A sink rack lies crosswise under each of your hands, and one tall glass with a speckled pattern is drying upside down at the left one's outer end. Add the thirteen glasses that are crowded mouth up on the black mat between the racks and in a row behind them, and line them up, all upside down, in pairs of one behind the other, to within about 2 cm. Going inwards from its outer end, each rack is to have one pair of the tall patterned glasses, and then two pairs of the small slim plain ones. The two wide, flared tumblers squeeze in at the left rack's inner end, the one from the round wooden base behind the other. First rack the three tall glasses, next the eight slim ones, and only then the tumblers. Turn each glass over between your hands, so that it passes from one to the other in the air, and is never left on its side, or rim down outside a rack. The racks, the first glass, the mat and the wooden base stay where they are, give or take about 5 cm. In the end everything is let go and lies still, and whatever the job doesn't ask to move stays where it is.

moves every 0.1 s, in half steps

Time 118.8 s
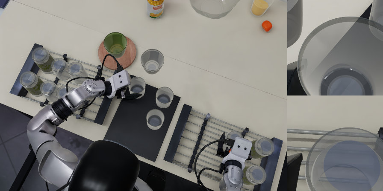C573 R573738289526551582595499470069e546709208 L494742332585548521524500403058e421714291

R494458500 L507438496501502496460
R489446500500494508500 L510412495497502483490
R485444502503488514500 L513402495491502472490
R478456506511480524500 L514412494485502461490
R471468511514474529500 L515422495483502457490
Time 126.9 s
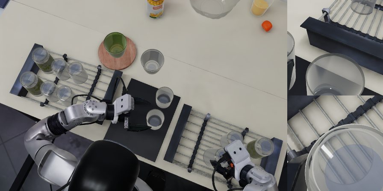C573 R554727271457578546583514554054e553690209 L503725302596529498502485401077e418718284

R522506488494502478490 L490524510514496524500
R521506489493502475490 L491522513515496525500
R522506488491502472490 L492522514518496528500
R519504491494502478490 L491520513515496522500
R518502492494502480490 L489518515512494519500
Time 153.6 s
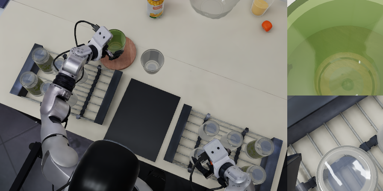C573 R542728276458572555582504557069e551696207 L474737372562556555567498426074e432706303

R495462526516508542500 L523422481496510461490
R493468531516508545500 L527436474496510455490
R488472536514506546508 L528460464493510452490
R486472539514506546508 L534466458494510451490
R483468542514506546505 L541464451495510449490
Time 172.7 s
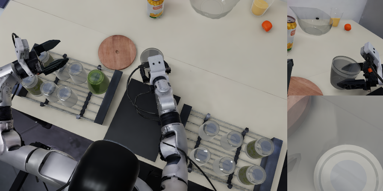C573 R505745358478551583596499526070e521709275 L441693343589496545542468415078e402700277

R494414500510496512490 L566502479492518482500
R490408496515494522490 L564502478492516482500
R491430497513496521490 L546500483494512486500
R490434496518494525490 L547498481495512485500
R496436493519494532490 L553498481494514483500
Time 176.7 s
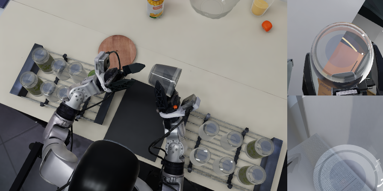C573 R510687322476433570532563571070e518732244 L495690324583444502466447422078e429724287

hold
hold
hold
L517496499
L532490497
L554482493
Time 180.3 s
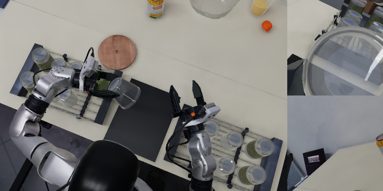C573 R526696320473474593578550537082e537727234 L481709320598509485489462408057e411707288

R540512513478524465500 L428530495530502539490
R540512510478526465500 L428522495530504539490
R540512507478526465500 L428520495530504539490
R537512504480526465500 L432514497528504537490
R533512503482524469500 L441508499528504532490
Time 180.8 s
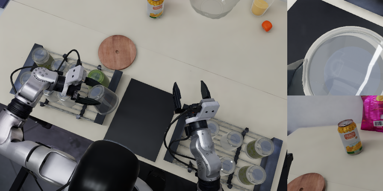C573 R531699321483496598594530517082e544722236 L464718316589543485495476403057e404696281

R528510502486520476500 L456498503523502525490
R526508502485518478500 L462496506523502525490
R527506500485518478500 L468494505522502523490
R525506499487518479500 L469496507521502522490
R523506499490514485500 L476494508518500516490
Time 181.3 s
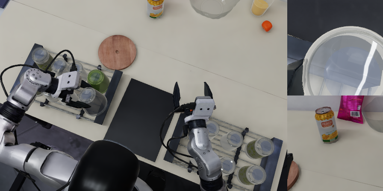C573 R532700321492506599598517507082e546719238 L457720315580558487495486401057e401692278

R523504499491516483500 L479492511518500519490
R524502501489516482500 L479494508518500522490
R524504501489518479500 L478494509519500526490
R524504501491516483500 L481496509515498519490
R523504499491514486500 L483492512516498518490
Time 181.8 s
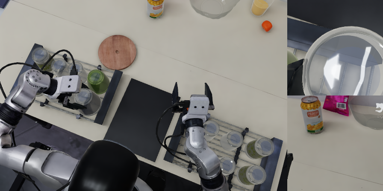C573 R532701321499514599600505501082e548717241 L454720314571570491493494400057e400689276

R523500499492514488500 L485494510515498516490
R523500499494512492500 L488494510512498514490e500480497
R523498499497510494500 L491494513507496507490e500482500
R524498501500508497500 L493492513506496503490
R523494502501508499500 L498490511
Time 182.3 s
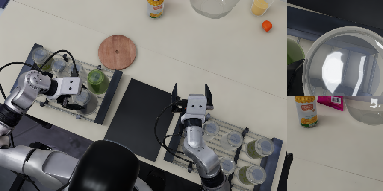C573 R532702321502517598600500498082e549715242 L452721314565576495493499400057e400686275

R523494502501508499500 L497490509
R526496502501510499500 L496492510
R523496502501508499500 L497494509
R516496501 L497496506
R508498500
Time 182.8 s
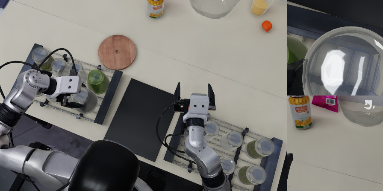C573 R535701321505517599600500495082e549715242 L452720315565576496494500400057e400686276

hold
hold
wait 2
L500516500
L500532500
L500556500
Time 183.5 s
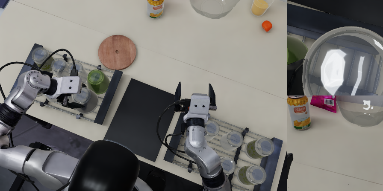C573 R535701321505516599600500495082e549715242 L452722315566575496494500400057e400686276

L499572501
L500576503
L499572501
L497564500
L493568493495500506490
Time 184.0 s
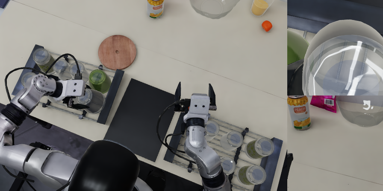C573 R535701321505516598600500495082e549715242 L453734318568574499494503400057e401690277

L488562489492500506490
L494546489493500504490
L495532490496500504490
L492532488495500506490
L490530485492498506490
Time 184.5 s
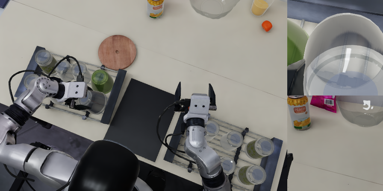C573 R535701321505516598600500495082e549715242 L454738318568573499493505400056e401693278

L488528486490498507490
L490524485490498507517
L488518483490498507517
L490496485490498507515
L500462494
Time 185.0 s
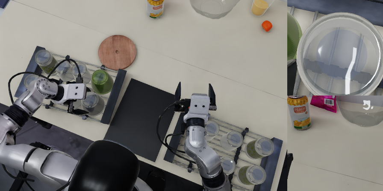C573 R535701321505516598600500495082e549715242 L452739317565576497495500400071e401692277

L493430516501494496500
L487412532502488489500
L478408556508476480500
L473416567509468476500
L467432570509464473500
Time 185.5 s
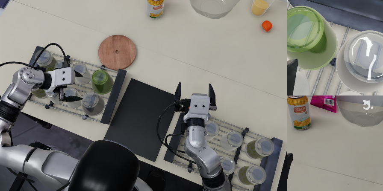C573 R535701321505517598600500495082e549715242 L448722326572568509508505400071e401688277

L464442573509462473500
L461448571508462471500
L461448568508462471500
L461450559508462471511
L462448555508462471511
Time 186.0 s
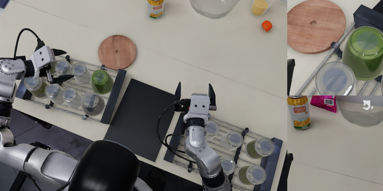C573 R535701321505517598600500495082e549715242 L441711340579553533534507406076e401690278

L466450545508464471506
L470450538508464471500
L474460525508464471500
L479464519509464473500
L488472510506472479500
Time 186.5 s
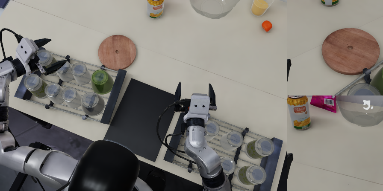C573 R535701321505517598600500495082e549715242 L433702348575533557560502420081e400694275

L495476506507480484500
L499490501503490491500
hold
L504502498
L503504497
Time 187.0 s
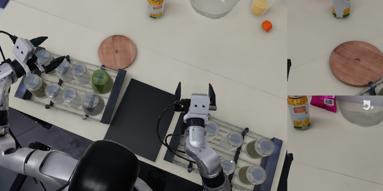C573 R535701321505517598600500495082e549715242 L432699349571526565567500426081e400696273

L503504497
hold
hold
hold
hold
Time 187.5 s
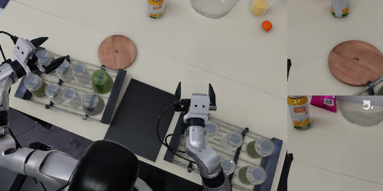C573 R535701321505517598600500495082e549715242 L433699349572526565567500426081e400696273

hold
hold
hold
hold
hold
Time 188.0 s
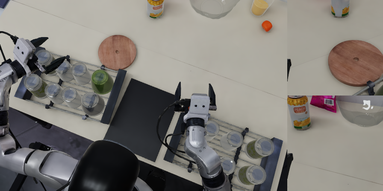C573 R535701321505517598600500495082e549715242 L433699349572526565567500426081e400696273

hold
hold
hold
hold
hold
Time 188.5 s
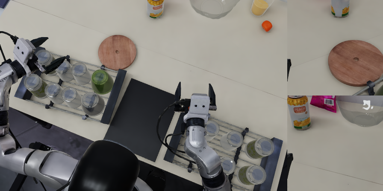C573 R535701321505517598600500495082e549715242 L433699349571526565567500426081e400696273

done
